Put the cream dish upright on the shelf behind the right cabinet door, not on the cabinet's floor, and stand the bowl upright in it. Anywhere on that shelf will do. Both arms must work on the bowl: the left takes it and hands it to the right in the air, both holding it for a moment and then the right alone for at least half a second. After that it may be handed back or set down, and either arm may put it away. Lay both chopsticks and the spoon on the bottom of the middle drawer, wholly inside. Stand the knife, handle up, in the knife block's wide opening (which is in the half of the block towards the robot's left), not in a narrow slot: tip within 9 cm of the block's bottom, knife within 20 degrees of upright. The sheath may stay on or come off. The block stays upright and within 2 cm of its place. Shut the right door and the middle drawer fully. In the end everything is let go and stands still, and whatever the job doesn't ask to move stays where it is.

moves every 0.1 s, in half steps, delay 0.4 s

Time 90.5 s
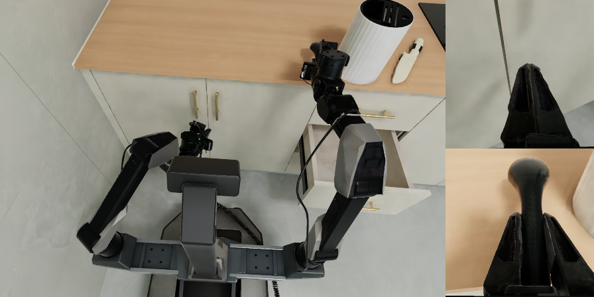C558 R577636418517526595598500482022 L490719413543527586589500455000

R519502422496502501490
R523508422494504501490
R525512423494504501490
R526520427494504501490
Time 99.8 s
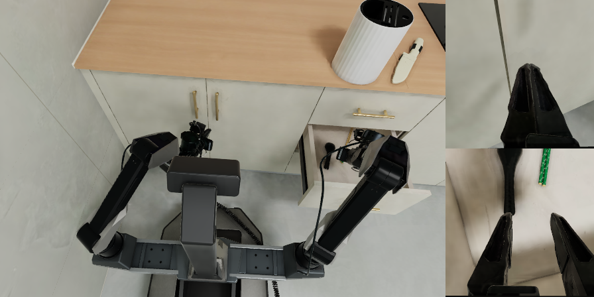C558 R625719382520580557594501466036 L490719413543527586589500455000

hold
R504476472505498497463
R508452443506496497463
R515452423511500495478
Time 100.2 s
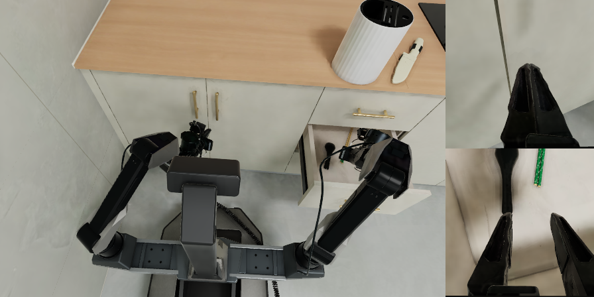C558 R626715380521578558594500465036 L490719413543527586589500455000

R517466422511500495500
R515482419510498497500
R515488419510500497500
R515492419510504497500
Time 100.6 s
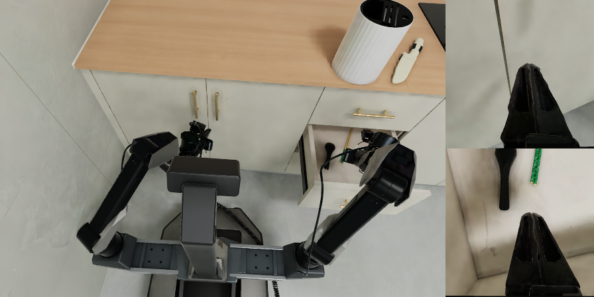C558 R627709375521576562595500468001 L490719413543527586589500455000

R513492419510504497500
R513498419510504499500
R513502419510504499500
R513518421510502499500
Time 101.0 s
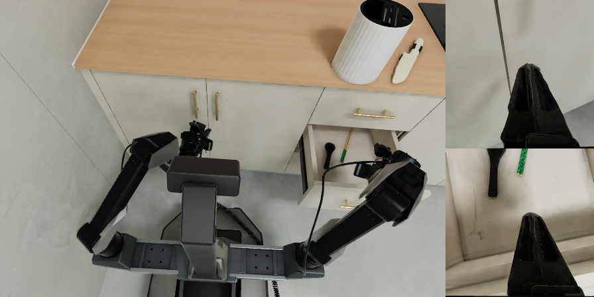C558 R631704361521570568596499471000 L490719413543527586589500455000

R514530425510502499500
R518552442510502501500
R520570458512498504500
R511586477509496507500
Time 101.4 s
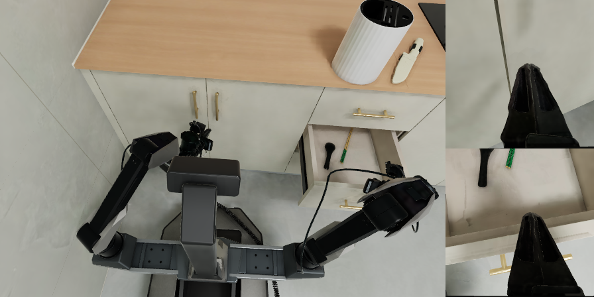C558 R634702346522562575596498473000 L490719413543527586589500455000

R507592491507498509500
R497578506503496508500
R490566511501498510500
R489538519499500508500
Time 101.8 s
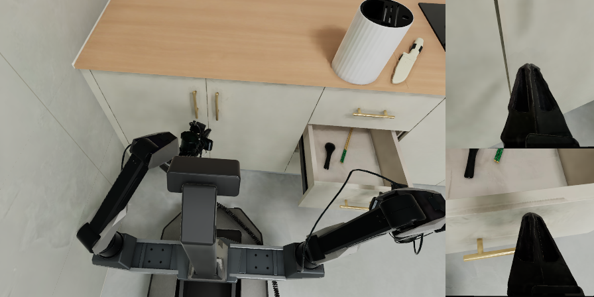C558 R640710337523554581597495476000 L490719413543527586589500455000

R487522522499500508500
R488510527
R491506533
R491504547
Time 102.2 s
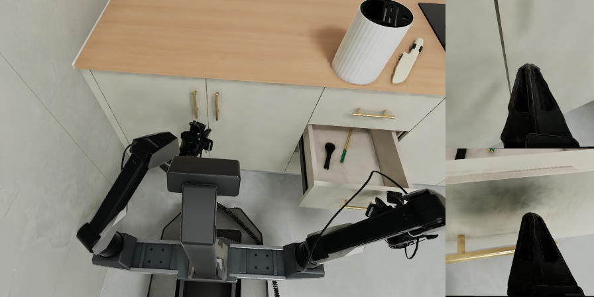C558 R642721338521552583597497477000 L490719413543527586589500455000

R492504555
R493504568
R494504576504494501500
R500498585508494497500
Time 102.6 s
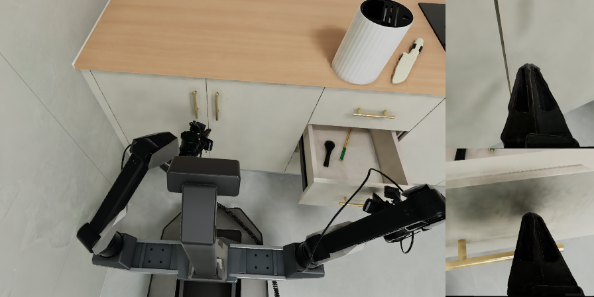C558 R642723344522552582597498475000 L490719413543527586589500455000

R502498587511494495500
R502498587513494496500
R502498585513494496500
R502496585511494495500
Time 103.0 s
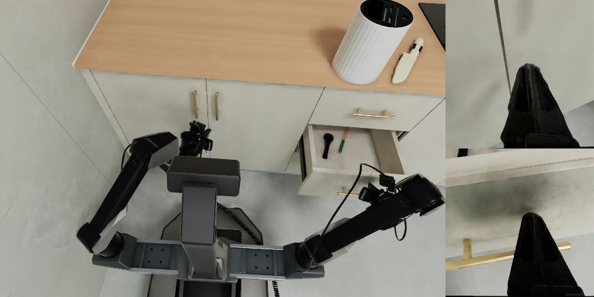C558 R642724355522552582597500474000 L490719413543527586589500455000

R504496587511496495500
R504496587513496494500
R502496587513496494500
R502496587513496496500
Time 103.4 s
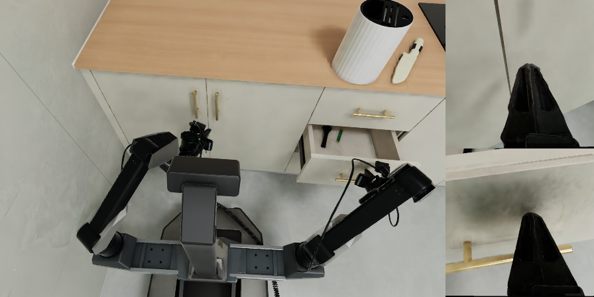C558 R643724370522546586597501475000 L490719413543527586589500455000

R502494587511496495500
R503494583511496495500
R502494575511496495500
R500494559508496497500
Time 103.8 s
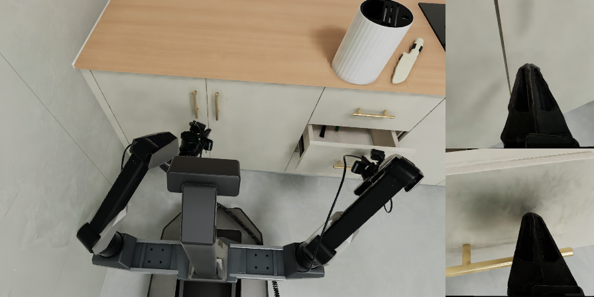C558 R644724383523541588597500475000 L490719413543527586589500455000

R499496548506498497500
R500496540506498499500
R499494538506498499500
R500494530
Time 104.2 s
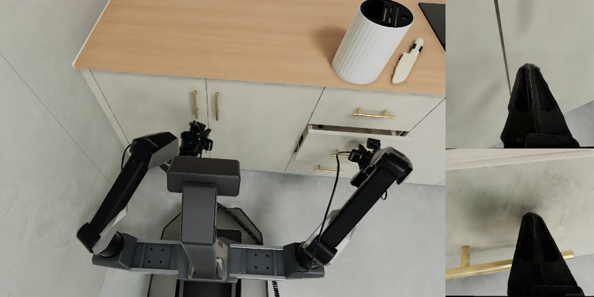C558 R645724398522535591597500476000 L490719413543527586589500455000

R498494526
R499494524
R499494524
R498492526504498499500
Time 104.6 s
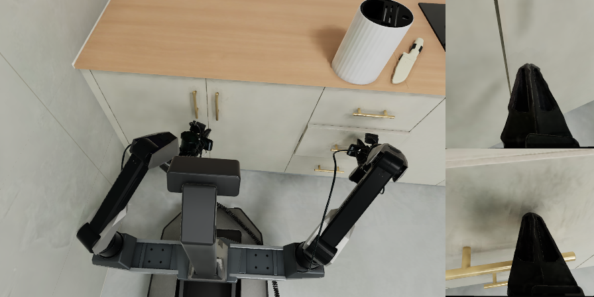C558 R646723403522533592597500477000 L490719413543527586589500455000

R498494526
R499494520
R498492518
R498492518
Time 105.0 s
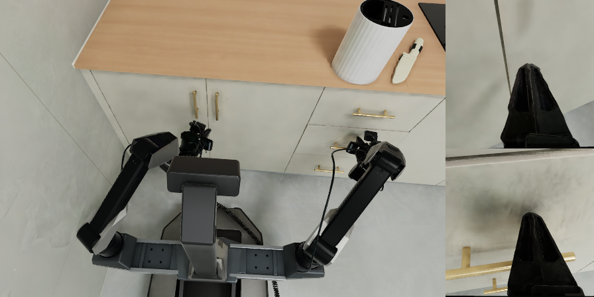C558 R646723407522532592597500477000 L490719413543527586589500455000

R498492518
R496490518
R496490518
R498490518505498497500
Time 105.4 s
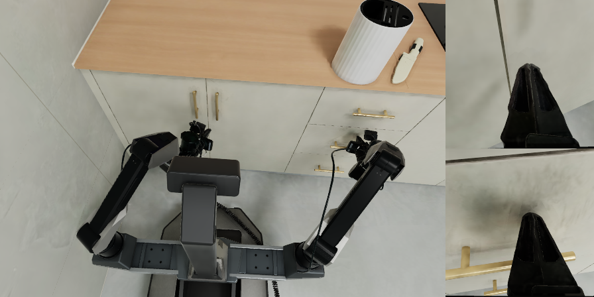C558 R646724407522533592597500477000 L490719413543527586589500455000

R498490518
R496490518
R493482493505498497540
R493474467505498497540
R487448446504498499540
R495436431500504502532
R498406443502506500519
R496388459504506499507
R496378473506506497500
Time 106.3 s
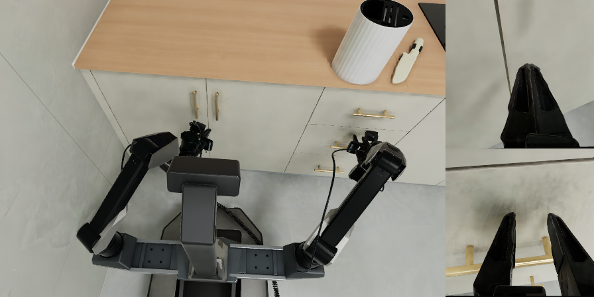C558 R645721405521530593598499478038 L490719413543527586589500455000

R495376477506506497500
R497374481506506497500
R498368488509508495500
R499358496511508493500
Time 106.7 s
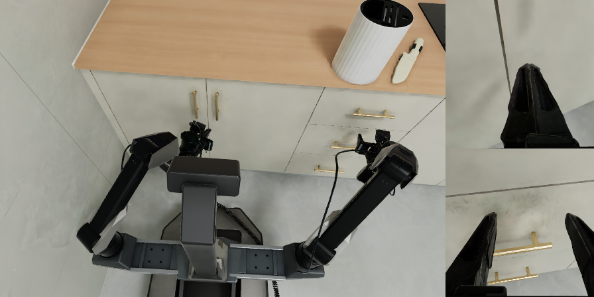C558 R645704396523530593597500476063 L490719413543527586589500455000

R494360499513506494500
R491360505513506494500
R491364509511506493500
R492364517511506493500
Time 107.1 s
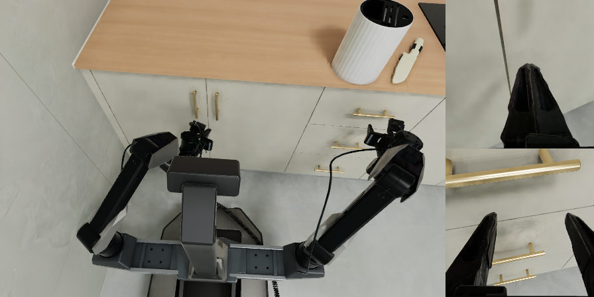C558 R644684392527529592596501471063 L490719413543527586589500455000

R491366523513508494500
R496386540511508493500
R502404555509508495500
R507448549506504497500
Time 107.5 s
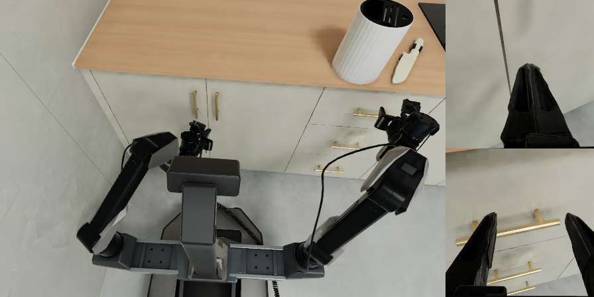C558 R643664393531525592595501468063 L490719413543527586589500455000

R507486537
R511506526
R509502519
R508498517
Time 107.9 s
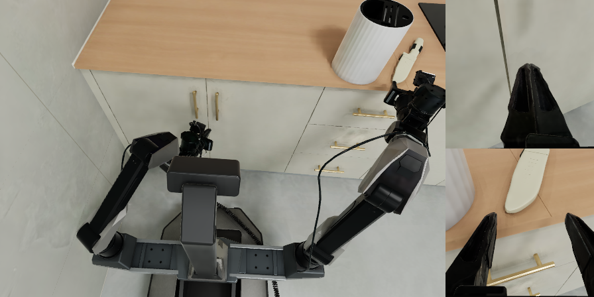C558 R642642399538518591592500462063 L490719413543527586589500455000

R506498517
R506498517
R506498515
R505498509
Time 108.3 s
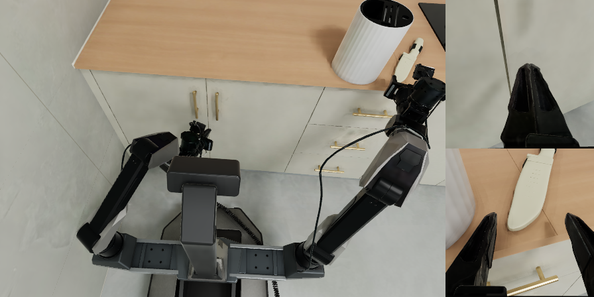C558 R643641404537517591593499462063 L490719413543527586589500455000

R501496504
R500494502
R502494502
R502494502
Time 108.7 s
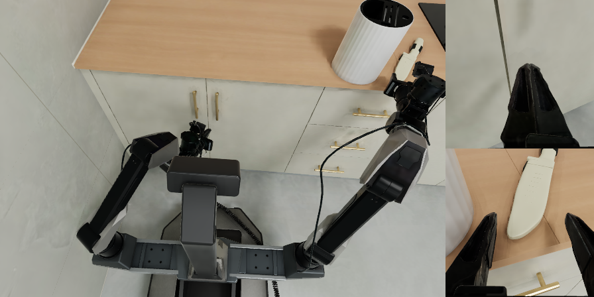C558 R644641407537517591593499462063 L490719413543527586589500455000

R502494502
R500498500
hold
hold
R507514511
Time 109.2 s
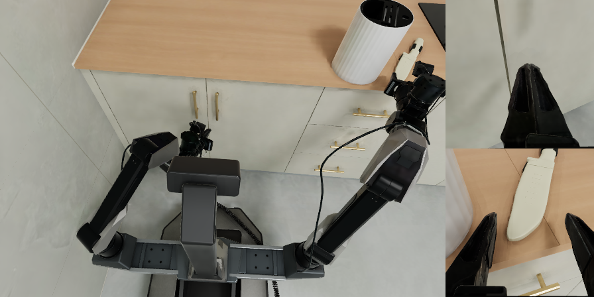C558 R645641407537517591593499462063 L490719413543527586589500455000

R511530524
R516542530
R516548532
R522536517498502502500
R525522506
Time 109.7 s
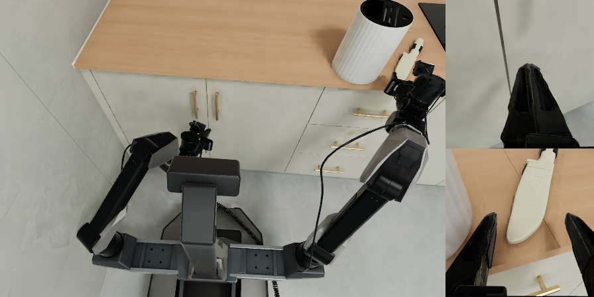C558 R645641409538516591592499462063 L490719413543527586589500455000

R534506489500512500500
R541502477500522500500
R523486481500518500500
R502472488500510500500
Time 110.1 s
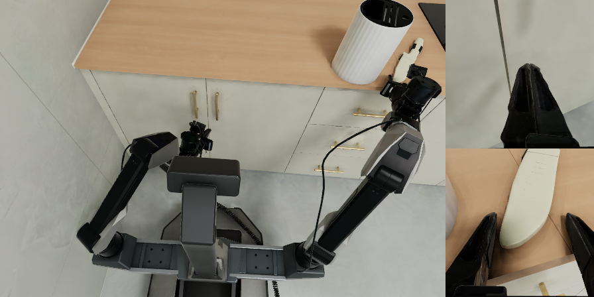C558 R648648413538517591592500462063 L490719413543527586589500455000

R485456508495504503500
R474444527493500505500
R481458522
R495484509
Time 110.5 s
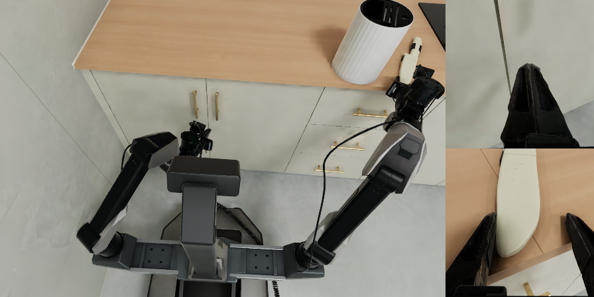C558 R654648410548518586587500451063 L490719413543527586589500455000

R504506503
R504504501
hold
hold
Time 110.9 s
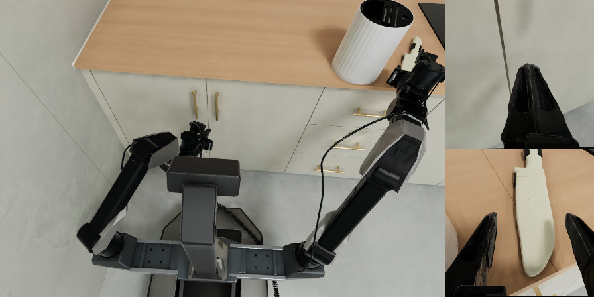C558 R650639413548521585587500451063 L490719413543527586589500455000

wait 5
R507512509494498501500
R512524516489498505500
R517530521487498506500
R513530520489496507500
R512524518491498505500
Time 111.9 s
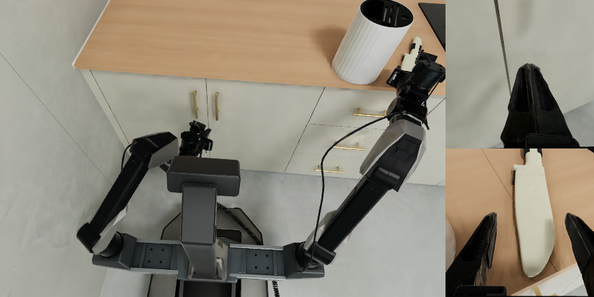C558 R650640414548522585587500451063 L490719413543527586589500455000

R507516511494498501500
R507512511496498501500
R507512509496498501500
R507514511496498501500
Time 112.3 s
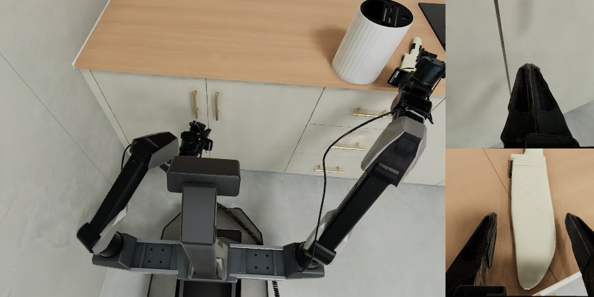C558 R653644416546530583587501451063 L490719413543527586589500455000

R507516511494498503500
R507518511494498503500
R505512509
R501508506498498500460
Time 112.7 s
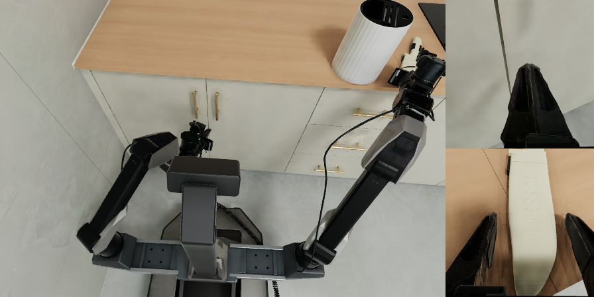C558 R654646418545533583588500452063 L490719413543527586589500455000

R499504504498498500460
R498504502498498500460
R498504502498498500460
R498504502498498500460
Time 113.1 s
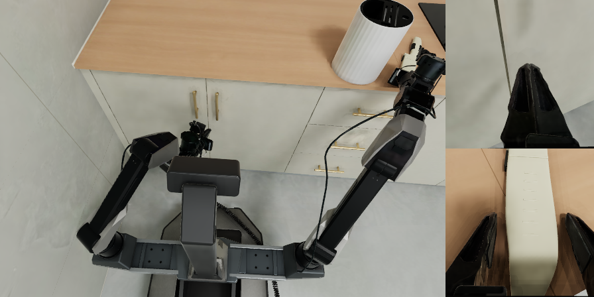C558 R656648419545536582588501452056 L490719413543527586589500455000

R498504502500498500460
R498504502
R500504500
R500504500
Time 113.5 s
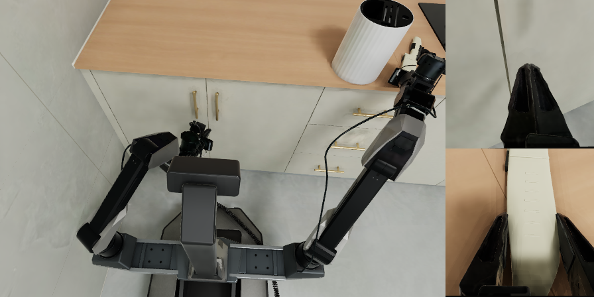C558 R656648419545536582588500452043 L490719413543527586589500455000

hold
hold
R500504500
R500504500
R500504500
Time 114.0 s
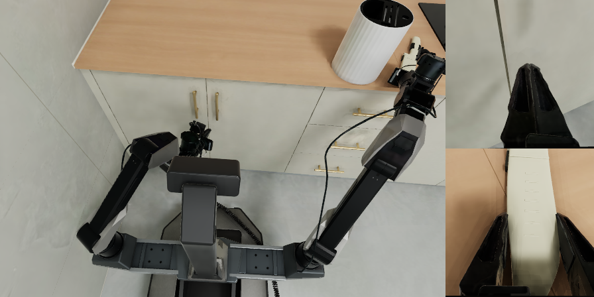C558 R655648419544536582588500453043 L490719413543527586589500455000

hold
R494482487504500499490 L500482488497498494540
R487462476509500495490 L499462478494498487540
R485448462509502493490 L500446470494498485540
R484432453511502491490 L500444470496498485532
R484426441512502488490 L496450471494500487518
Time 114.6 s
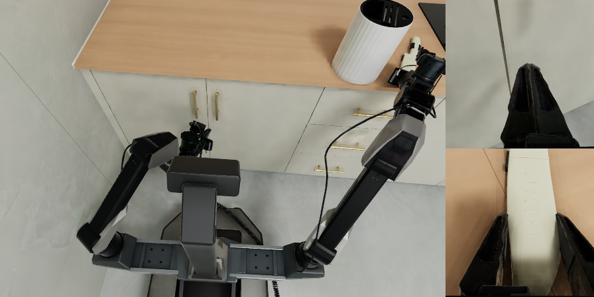C558 R655648419544536582588500453043 L490719413543528586589499455006

R483430433512502488490 L494450473494500487507
R479434431512502486490 L491446475494500485500
R477434432510502483490 L492448473494502485500
R473434432511502481490 L489448474494504487500
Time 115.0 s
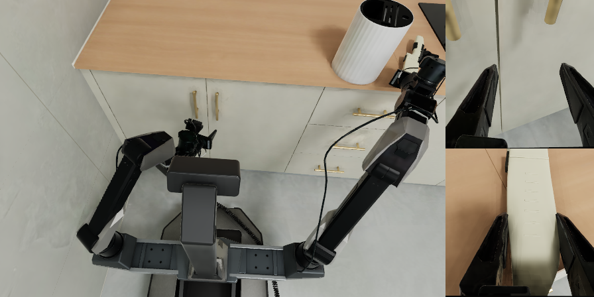C558 R653644414545534583588500453043 L490711408545526586589489457057

R471434433511502479490 L487448476494504487500
R469436433511502479490 L485446480496502487500
R467436435511502479490 L482448481496502487500
R465436435511502479490 L480448483494504485500
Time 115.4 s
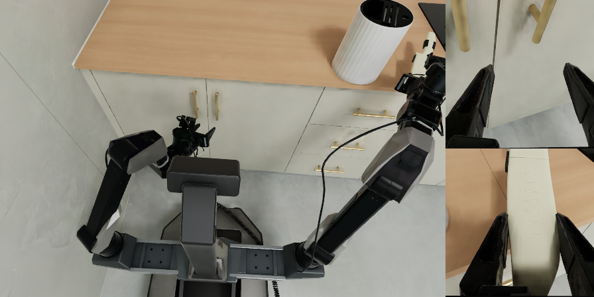C558 R649635401548526584587494452043 L488700403548526584587477457064

R463438434509502477490 L476448485494504485500
R460440436507502477490 L476448485494502487500
R456440437509500477490 L476448485494502487500
R454440441509498477490 L476446485496504485500
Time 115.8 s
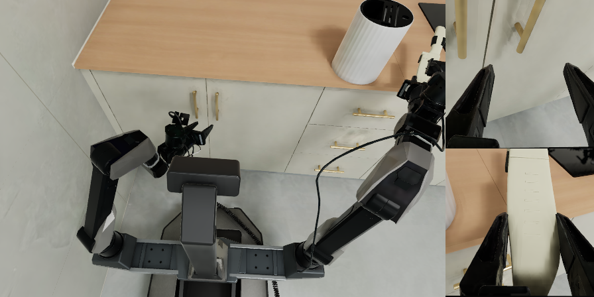C558 R644627390551517585586485452043 L486690398553524581583467456064

R449442443508498475490 L476446487496504485500
R445444446506496475490 L475448489494504487500
R441444447506494475490 L475446489494504487500
R438448451504492474490 L475442489494502485500
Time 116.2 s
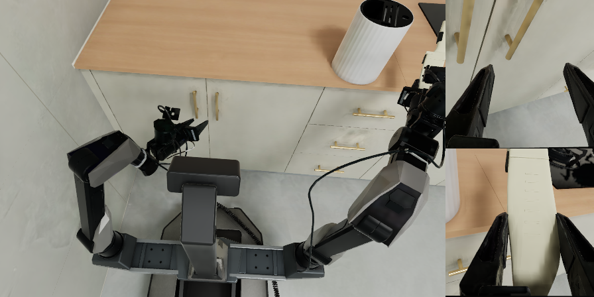C558 R637620379552508585583474451043 L483680394558523578578456455064

R434452454503490476490 L477440489494502483500
R431456460501488476490 L480440487494502483500
R428456464502488474490 L479440489494502485500
R425460469501486476490 L484438488494502485500
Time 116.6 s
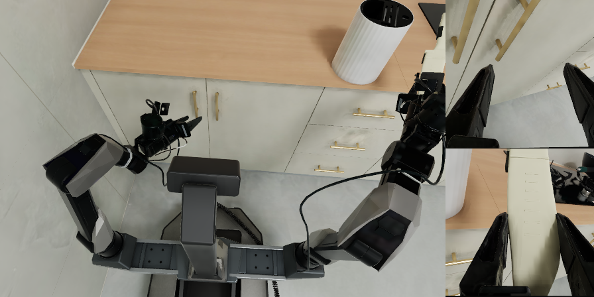C558 R627612370550500586579460454043 L478671391563522575572447455064

R423464471499484476490 L484438488494502483500
R423466475499484476490 L488440486494502483500
R422464479501482476490 L488440486492500483500
R420466483501480476490 L494440483493500481500
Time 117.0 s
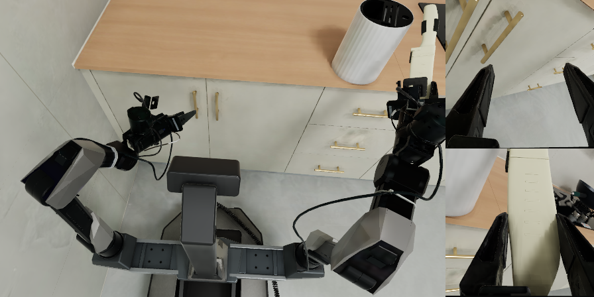C558 R615607364543495590575446462043 L475661388567520572565437457064

R420464483501480476490 L497438481493498481500
R418462483503480476490 L503442480490498483500
R420458483505478477490 L507440479491498481500
R417462484505476477490 L511440475491498481500
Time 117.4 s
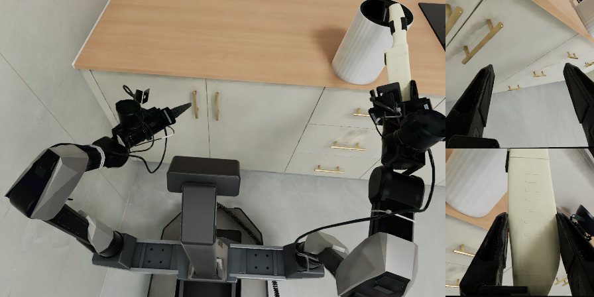C558 R600605361531494595568432474043 L473650385569516570556427461064

R421466487505478478490 L513442476491496481500
R419470489505476480490 L518444474491496481500
R421472489505476480490 L522446475491496481500
R420476491505476480490 L526448475491496481500
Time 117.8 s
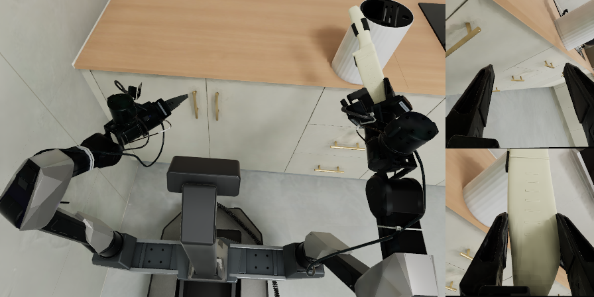C558 R585604361517495598558420486043 L474640381570513571546417469064

R422478493503478480490 L528448474491496481500
R422480495504478482490 L530450474491496481500
R422482495504478482490 L532450474491494481500
R424486496504478482490 L536454477491494481500
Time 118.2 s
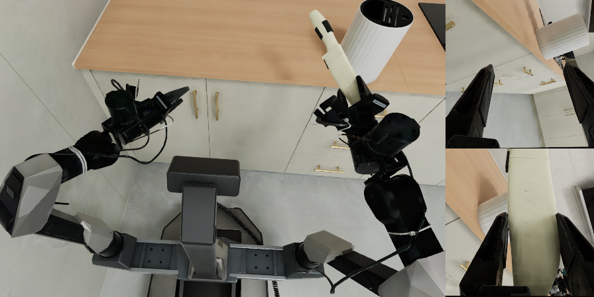C558 R570603360501496600544410496043 L477630377568509573535409479064

R424486494504478482490 L540456477491494481500
R426486494506480483490 L543464484490494483500
R426486494506480485490 L547464484491494481500
R456482494505488495490 L532480490493498489500
